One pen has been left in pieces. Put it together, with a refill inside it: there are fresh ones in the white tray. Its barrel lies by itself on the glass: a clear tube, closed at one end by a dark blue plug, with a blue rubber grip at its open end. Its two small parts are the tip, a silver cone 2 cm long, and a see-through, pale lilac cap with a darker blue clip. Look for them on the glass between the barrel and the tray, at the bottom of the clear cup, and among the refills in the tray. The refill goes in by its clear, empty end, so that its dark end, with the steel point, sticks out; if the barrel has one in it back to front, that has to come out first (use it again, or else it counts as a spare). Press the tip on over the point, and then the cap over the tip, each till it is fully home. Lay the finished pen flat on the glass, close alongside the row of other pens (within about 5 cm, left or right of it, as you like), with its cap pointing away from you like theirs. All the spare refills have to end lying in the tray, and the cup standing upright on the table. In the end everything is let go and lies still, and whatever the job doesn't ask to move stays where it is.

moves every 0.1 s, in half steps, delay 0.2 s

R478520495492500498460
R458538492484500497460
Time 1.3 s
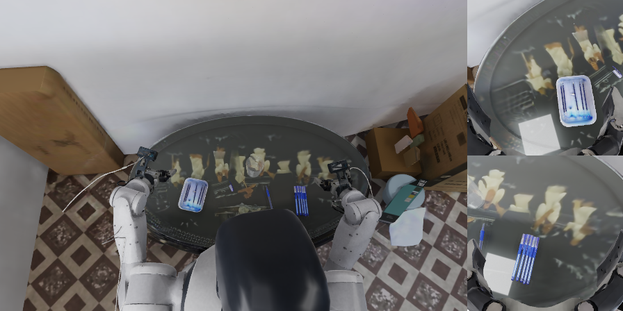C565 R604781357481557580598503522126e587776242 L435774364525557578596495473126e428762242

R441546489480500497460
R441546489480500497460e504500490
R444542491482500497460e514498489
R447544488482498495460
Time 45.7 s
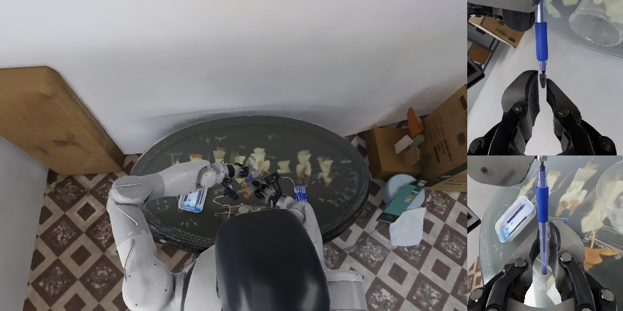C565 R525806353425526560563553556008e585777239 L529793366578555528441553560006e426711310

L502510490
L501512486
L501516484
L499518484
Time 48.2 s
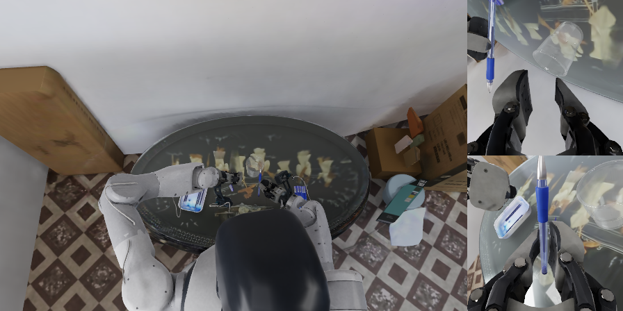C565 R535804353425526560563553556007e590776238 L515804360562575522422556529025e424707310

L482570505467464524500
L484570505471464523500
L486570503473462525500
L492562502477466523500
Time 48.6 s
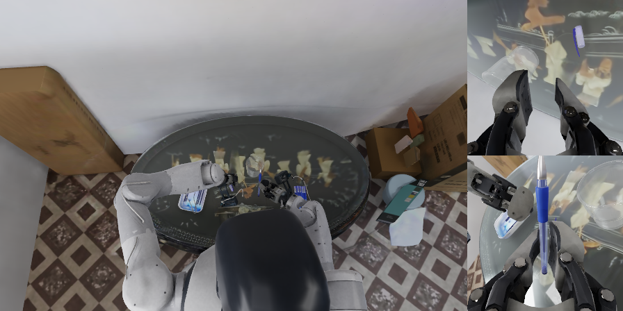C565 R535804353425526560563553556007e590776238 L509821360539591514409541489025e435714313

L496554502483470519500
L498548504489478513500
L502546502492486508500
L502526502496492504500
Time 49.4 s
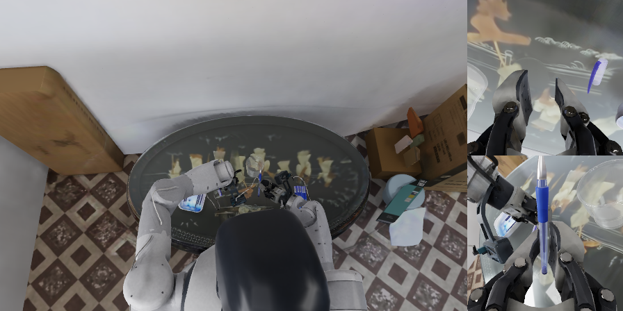C565 R535804353425526560563553556007e590776238 L507837361521598507410522461025e450724312

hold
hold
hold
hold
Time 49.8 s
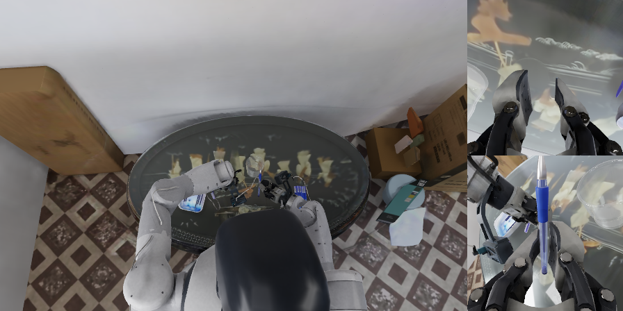C565 R535804353425526560563553556007e590776238 L507837361521598507411522461025e449724312

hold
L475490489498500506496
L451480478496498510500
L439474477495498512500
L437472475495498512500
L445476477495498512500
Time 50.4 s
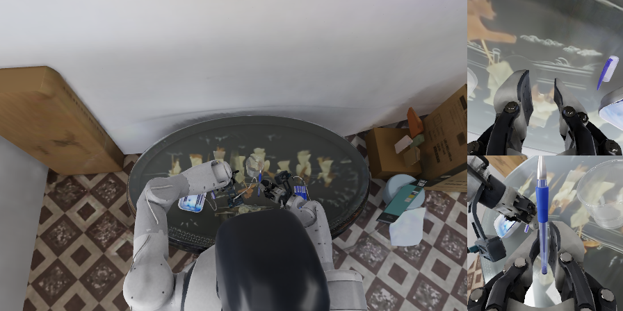C565 R535804353425526560563553556007e590776238 L499834357514599504410515459022e444721313

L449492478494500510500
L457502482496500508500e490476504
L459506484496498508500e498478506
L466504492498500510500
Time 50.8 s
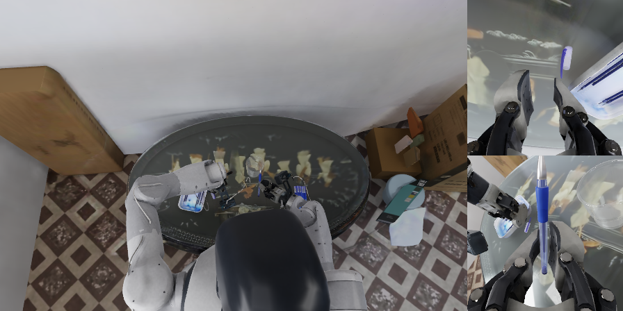C565 R535804353425526560563553556007e590776238 L490831353508600501410508458022e438717313

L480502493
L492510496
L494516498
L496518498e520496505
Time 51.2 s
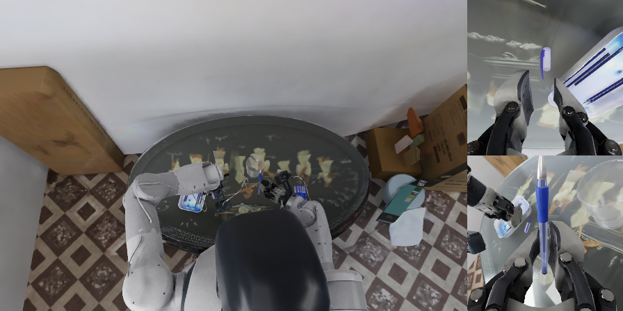C565 R535804353425526560563553556007e590776238 L485833351503600500410503457022e439715314

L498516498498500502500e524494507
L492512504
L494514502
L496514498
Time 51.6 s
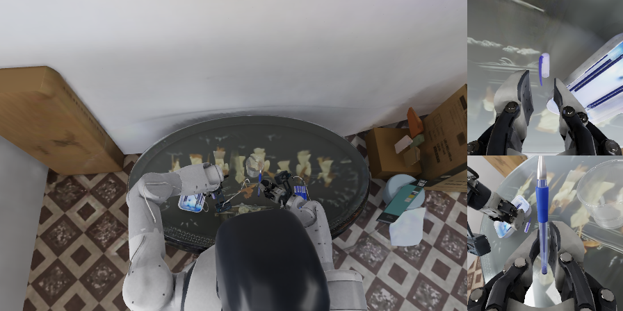C565 R535804353425526560563553556007e590776238 L484835351503600500410502457022e441715314

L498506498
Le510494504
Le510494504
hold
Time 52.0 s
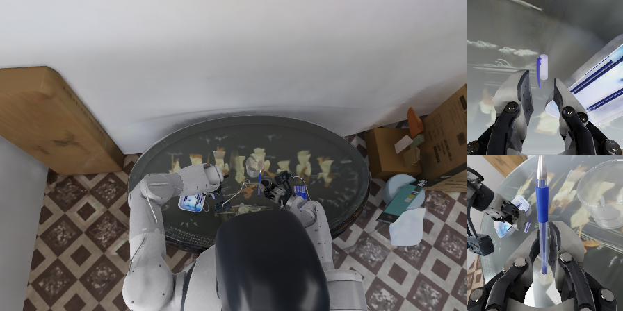C565 R535804353425526560563553556007e590776238 L484837351503600499410502456022e442716314

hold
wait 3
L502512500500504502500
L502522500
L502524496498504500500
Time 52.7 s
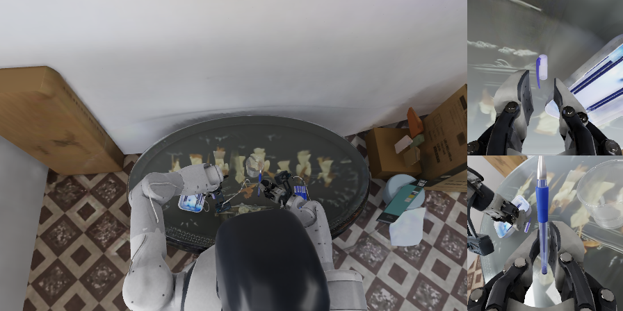C565 R535804353425526560563553556007e590776238 L484838351502600500409502458022e444716314

L498514498
L498510500
L500512498
L500516496
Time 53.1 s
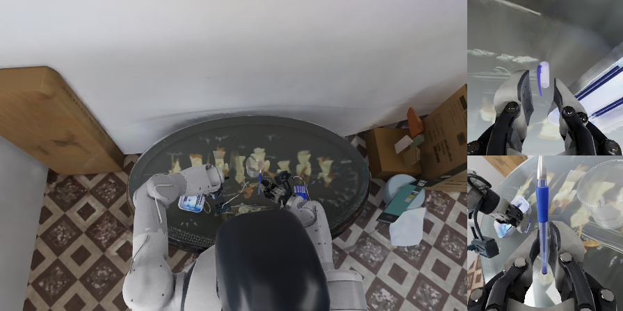C565 R535804353425526560563553556007e590776238 L484841351502600499409501460022e446718314

L500514498
L498512498
L498510498
L500508498e510498502
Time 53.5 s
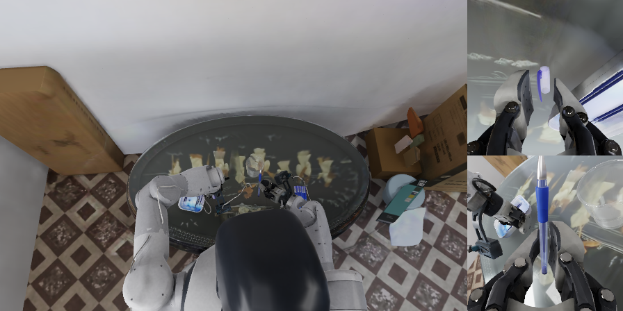C565 R535804353425526560563553556007e590776238 L484843351502600499409501460022e447719314

L500504498e510496504
hold
hold
hold
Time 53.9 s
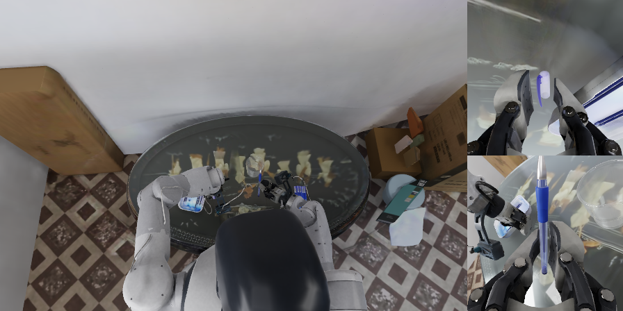C565 R535804353425526560563553556008e590776238 L484844351502600499409501460022e449720314

hold
L500500500500500500478
L500500500500500500478
L500500500500500500490
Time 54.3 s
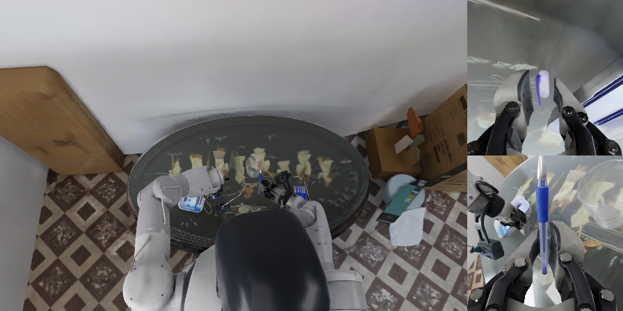C565 R535804353425526560563553556008e590776238 L484844351502600499409501460017e448719314

L500500500500500500490
L500500500500500500490
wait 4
L500488500
L500476500
L498464500502492498490
L500456502504486494490
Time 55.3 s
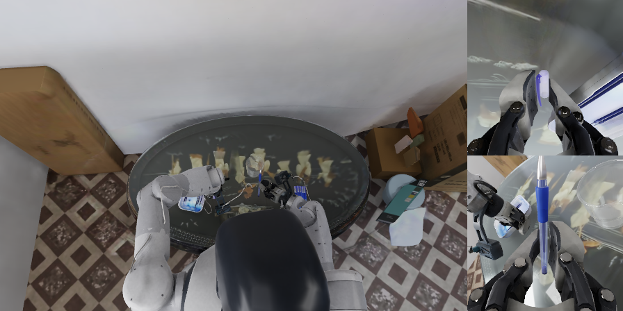C565 R535804353425526560563553556008e590776238 L484843351502600499408501460011e447718314

L502456500504484492490
L504458500504484492490
L504476498502490494490
L502492498
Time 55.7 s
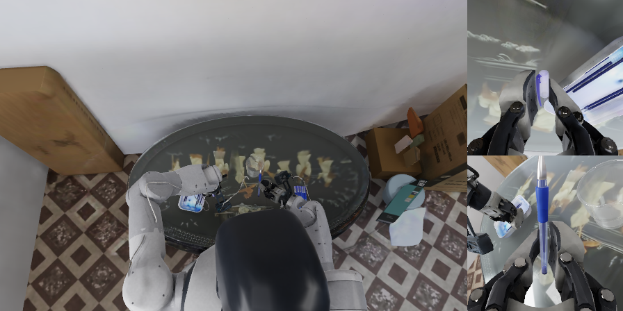C565 R535804353425526560563553556008e590776238 L484835351505600502413506451011e441713315

hold
hold
hold
L506482502502492496490
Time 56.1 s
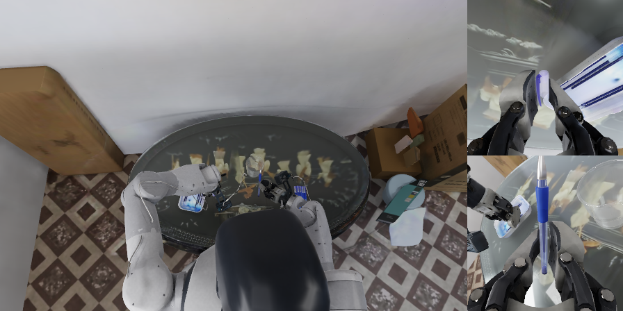C565 R535804353425526560563553556008e590776238 L484833351507600503414507449011e437711314

L510464506504482492490
L523456511503472484490
L533458514505464480490
L541458518505458474490
L547456518503454470490
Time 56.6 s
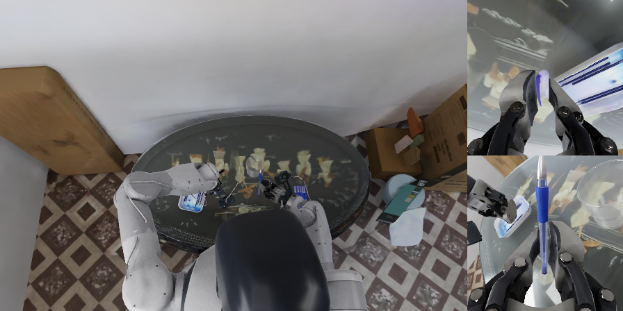C565 R535804353425526560563553556008e590776238 L487826353514599507425515435011e432710313

L545456520501452470490
L547456520499452468490
L547456520497454468490
L547456520496456466490
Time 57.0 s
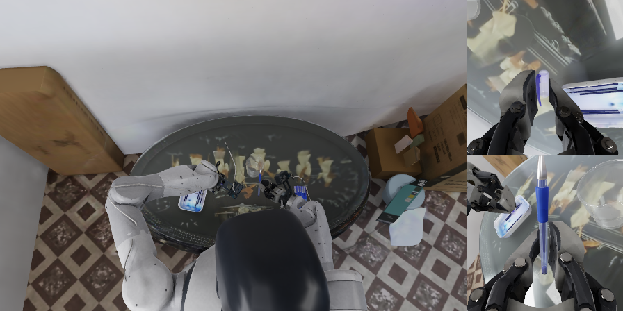C565 R535804353425526560563553556008e590776238 L496817357530594517457529415011e425711310

L547456520494456464490
L545458520490456464490
L547458522488458465490
L547456522488460463490
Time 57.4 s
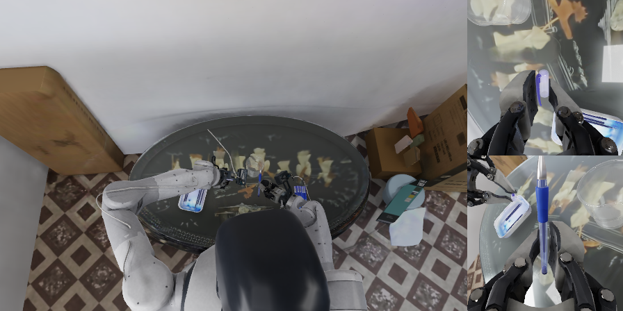C565 R535804353425526560563553556008e590776238 L507807362548584527501530405011e420715306

L545456522486462461490e493536482
L545458520484462461490e495540482
L547458522482462459490
L551458520482466459490
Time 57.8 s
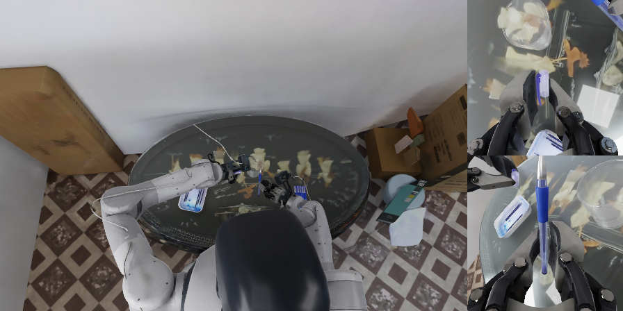C565 R535804353425526560563553556008e590776238 L516800366559573534532517407011e419720304

L551458520480468457490
L551458520478470457490
L549460520478472457490
L551460518478474455490
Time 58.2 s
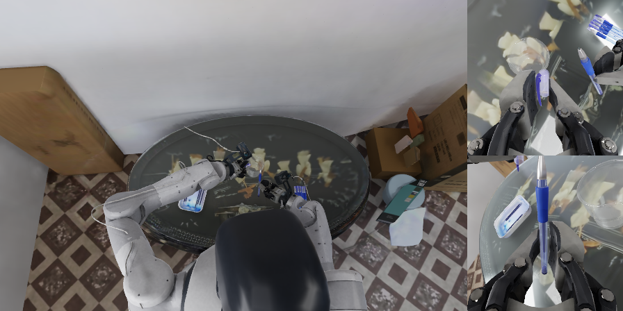C565 R535804353425526560563553556008e590776238 L527790370571557541558486420011e421728301

L547470512478478461490
L544478508480480465490e529546483
L530496497485486473490e519544477
L515514485487492481490
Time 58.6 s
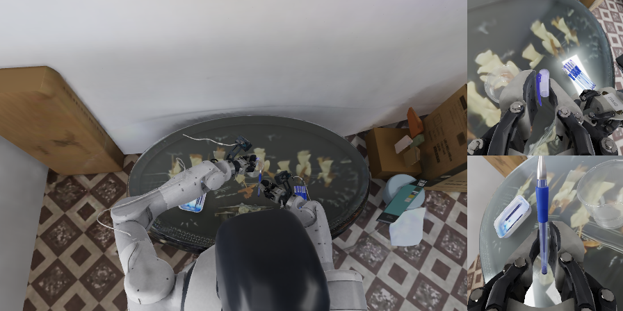C565 R535804353425526560563553556008e590776238 L538782373578542546562457435011e425735299

L503518486494496490490
L501514488
L502506494
hold
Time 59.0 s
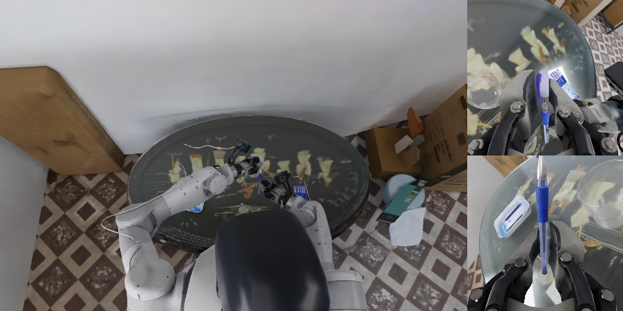C565 R535804353425526560563553556008e590776238 L539785370580538547560448440011e427740296

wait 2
L502502496
L504506494
L502510492
L502512490
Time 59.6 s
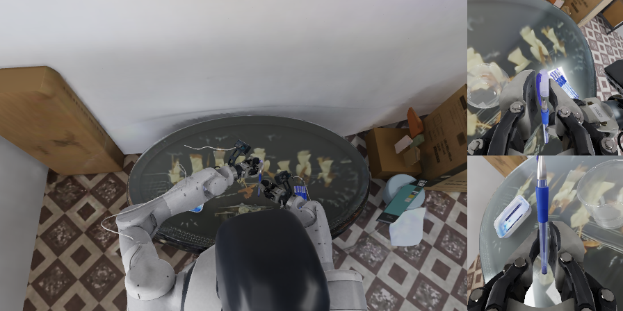C565 R535804353425526560563553556008e590776238 L539786370580537547560448440011e427740295

L499516486
L499520484
L499520484
L497522484
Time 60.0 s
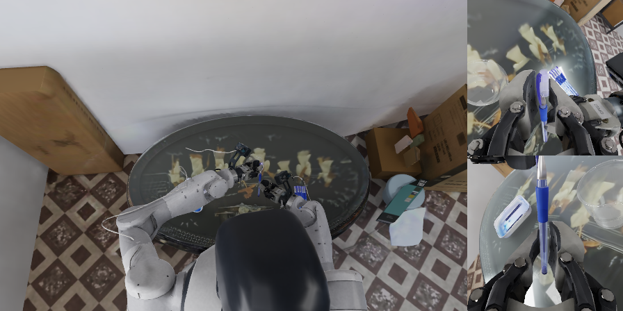C565 R535804353424526560563553556008e590776237 L540788367580537547560448439011e426741294

L499524480
R500496502 L499528476
R500494504 L499526478
R500492506 L501528478
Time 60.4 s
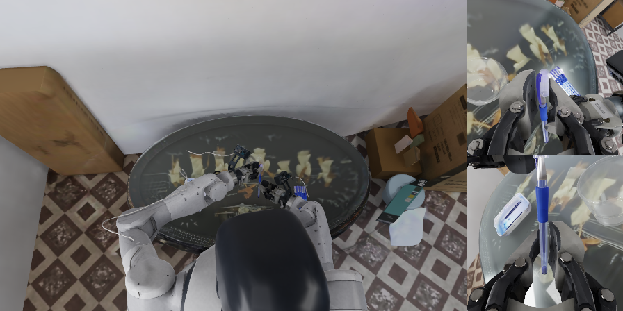C565 R534805352424527559563554556008e590776237 L539789366580535549560448439011e426742293

R500488506 L501528476
R500488506 L501532472496502502490
R500486508 L503534470494504504490
R500484510 L503536468494504504490
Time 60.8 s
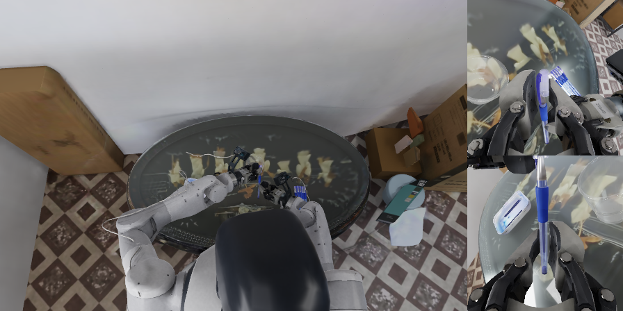C565 R534806352424528559563554556008e590776237 L539790366580534550560448439011e426743292

R502482510 L503534470494504504490
R503482512 L503532472494504504490
R501480512506502504494 L503530472492504504490
R501480512506502504494 L503530472492504504490
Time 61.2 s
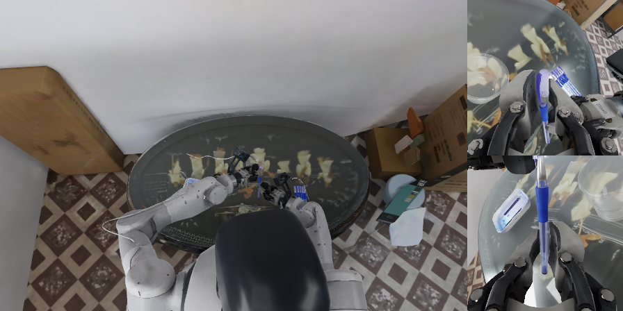C565 R534807351424529558563554556008e590776237 L539791365579534551561449439011e426744291

R501478514504502504494 L503528474494506504490
R501478514 L503528474494506504490
R501478514506502504494 L503528474494504504490
R503478514506502504494 L505528474494504504490
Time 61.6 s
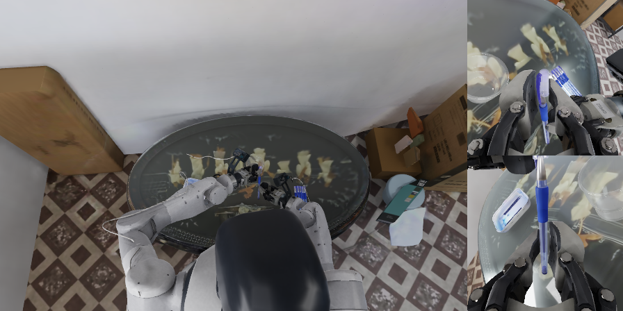C565 R534807351424529558563554556008e590776237 L539791365579534550561448439011e426744291

R503478514504502504494 L505528474494506504490
R501478514 L503528474492506504490
R501476514506502504494 L503526474492504504490
R501476514506502504494 L503526474494504504490
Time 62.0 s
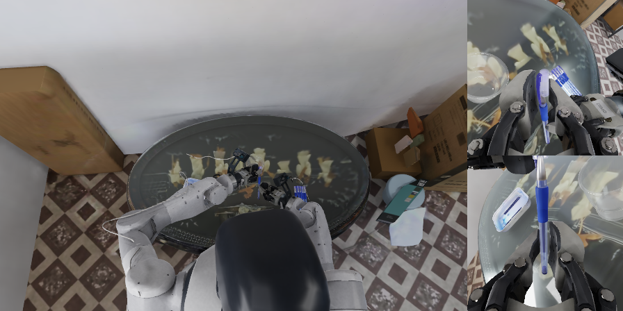C565 R534807351424529558563554556007e590776237 L539791365579534550561448439011e426744291

R503478514506502504494 L505526474494506504490
R503478514504504504494 L505528476494506504490
R501478514504504502494 L503528476494504504490
R501476514504502502494 L505526474494504504490
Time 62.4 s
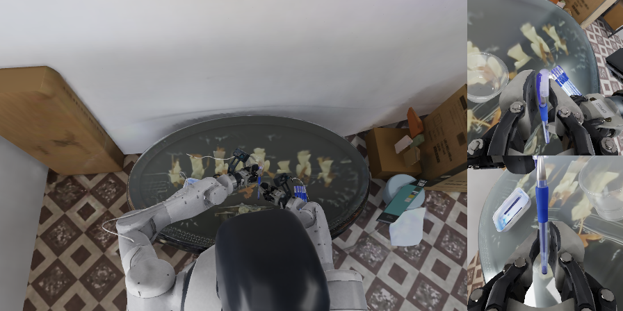C565 R534807351424529558563554556007e590776237 L539791365579534550561448439011e426744291

R501476514506502504494 L505526474494504504490
R501476514506502504494 L505526474494504502490
R501476514506502504494 L505526476494506502490
R501476514506502504494 L505526474494506504490
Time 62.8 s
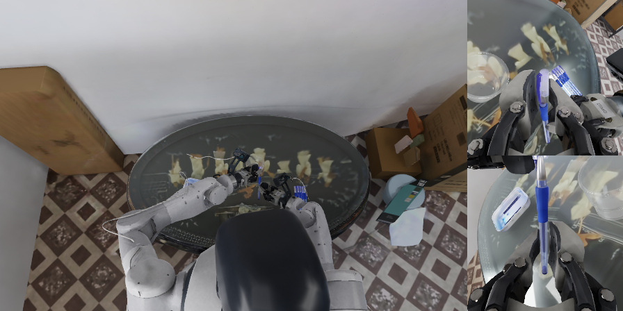C565 R534807351424529558563553556007e590776237 L539792365579534551561449440011e426744291

R501476514504502504494 L505526474494504504490
R501476514504502504494 L505526476492504504490
R501476514506502504494 L505526476492506504490
R503476514506504504494 L505526474494506504490
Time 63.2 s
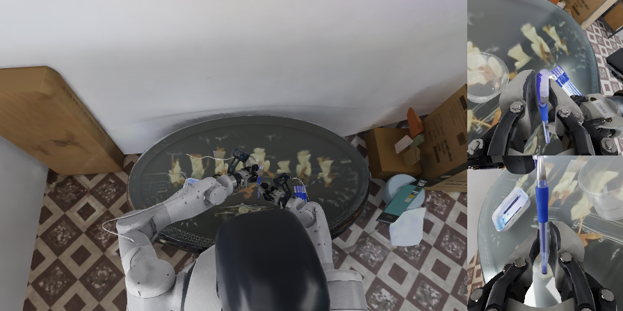C565 R534808351424530558563553556007e590776237 L539792365579534551561448440011e426744291

R503476514506504504494 L505526474494504504490
R501476514506502504494 L505526476494504504490
R501476514506502504494 L503526476494504504490
R501476514504502504494 L503526476494506504490
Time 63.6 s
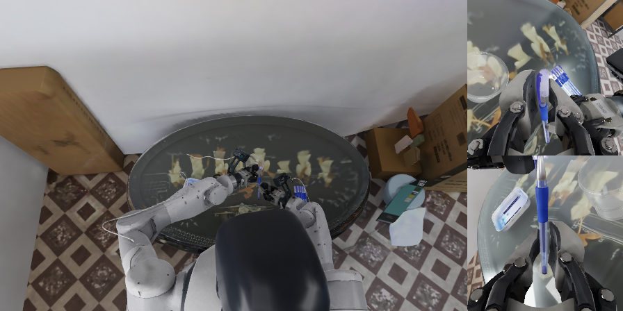C565 R534807351424529558564553556007e590776237 L539792365579534550561449440011e426743292

R501476514504502504494 L504504494494506504490
R501476516506502504494 L505484512494504504490
R503476514506502504494 L505468524
R500484508 L503460532
R500494502 L501474524
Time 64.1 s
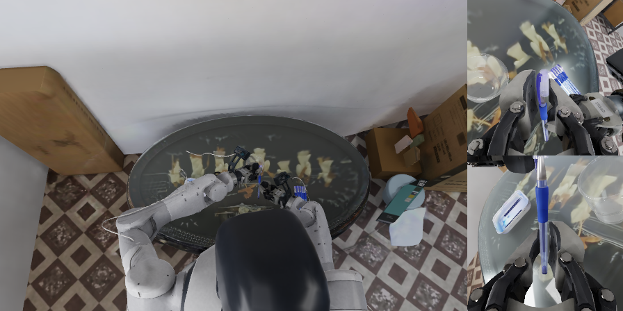C565 R534805352424528559563553557007e590776237 L539789366580537548560448440011e426742293

L501488512
L500500502
hold
L498502500
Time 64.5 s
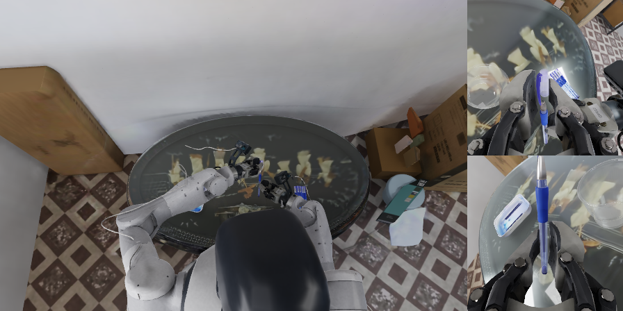C565 R535804353424526560563553557007e590776238 L540785369580537548560448439011e427741295

L498506498
L498510494
L498514490
L497518486
L497520484
L497520484
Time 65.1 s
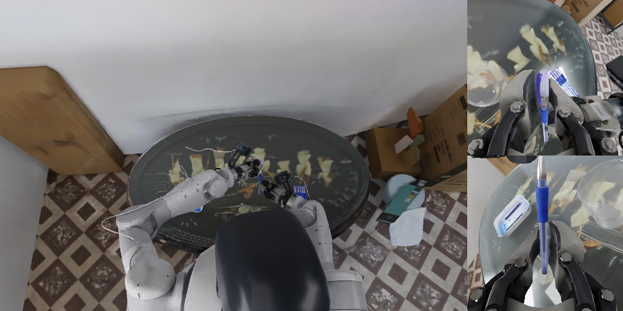C565 R535804353424526560563553557007e590776238 L540787368580537548560448440011e427741294

L497522484
L499526480
R500496504 L499530478
R500494504 L499528480
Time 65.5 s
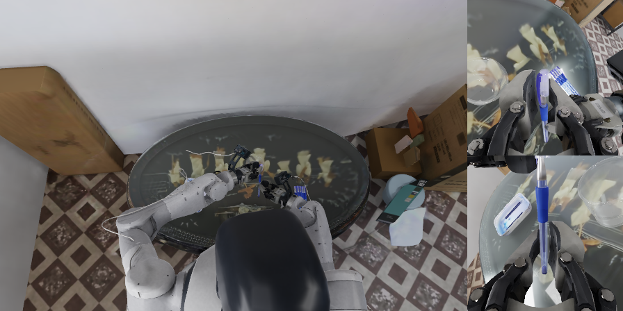C565 R535805352424527559563553557007e590776237 L540789367580536549560448439011e426742293

R500492506 L499528478496504502490
R500492506 L499532474494504502490
R500490506 L501536472494502504490
R500488508 L501536470494504504490
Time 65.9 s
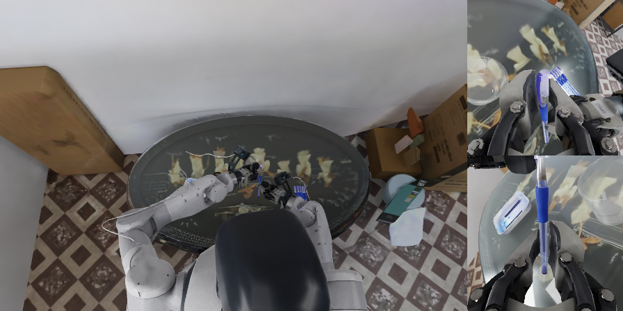C565 R534806352424528559563553557007e590776237 L539790366580534550560448439011e426743292

R500486510 L501538468494504504490
R500484510 L503534470494504504490
R502482510 L503534472494504504490
R503482512504504504494 L503532472494504504490
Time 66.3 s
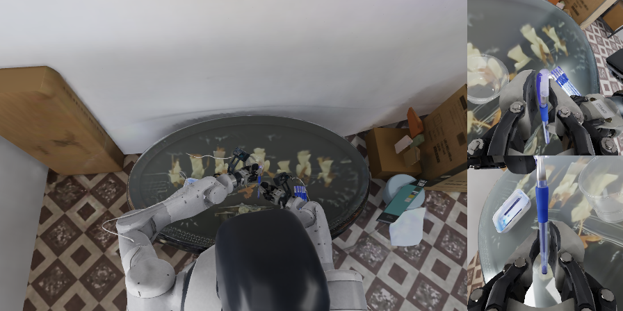C565 R534807351424529558563553556007e590776237 L539791366579534550560448439011e426743292

R503480512504504504494 L503530472492504504490
R503480514504502504494 L503530474492504504490
R503478514504502504494 L503528474494506504490
R503478514504502502494 L503528474494506504490
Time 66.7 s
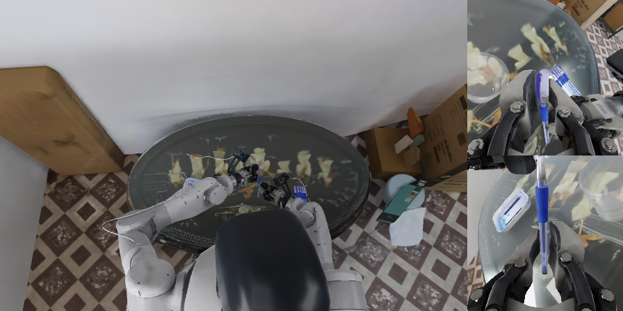C565 R534807351424529558563554556007e590776237 L539791365579534551561448440011e426744291

R503478514506502502494 L503528474492506504490
R503478514506502504494 L503528474492504504490
R503478514506504504494 L503528474494504504490
R503478514504504504494 L503528474494506504490
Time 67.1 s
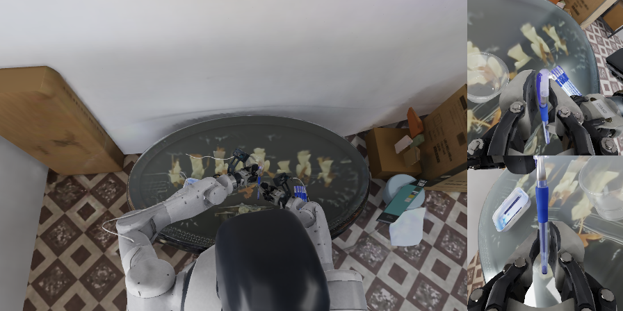C565 R534807351424529558563553556007e590776237 L539791365579534550561448440011e426744291

R503478514504502504494 L503528474494506504490
R503478514504502504494 L503528474494504504490
R503478514506502504494 L503528474494504504490
R505478514506502502494 L504506492494504504490
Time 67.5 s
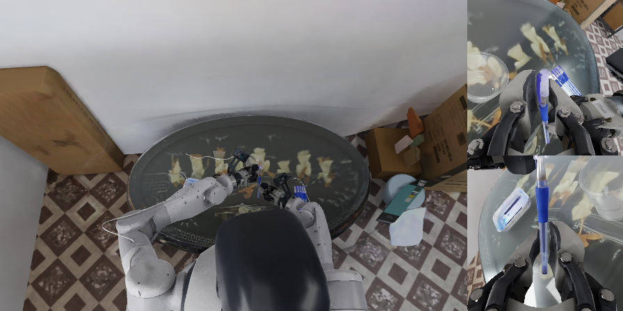C565 R534807351424529558563554556007e590776237 L539791365580534550560448439011e426743291

R505478514506502502494 L505484512494504504490
R503478514504502502494 L505470524496504504490
R502486510 L503462532
R502496504 L501474524
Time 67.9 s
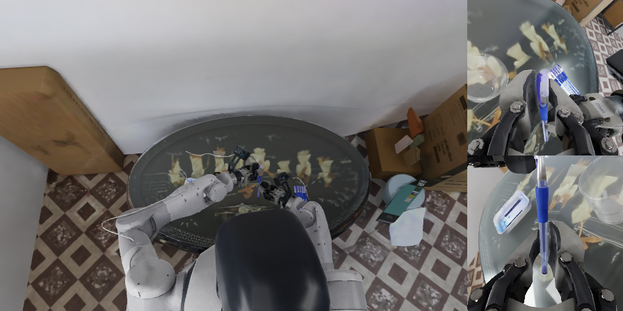C565 R534805353424527559563553557007e590776237 L540789367580537548560448439011e426742293

L501486512
R502504498
R500504498
hold
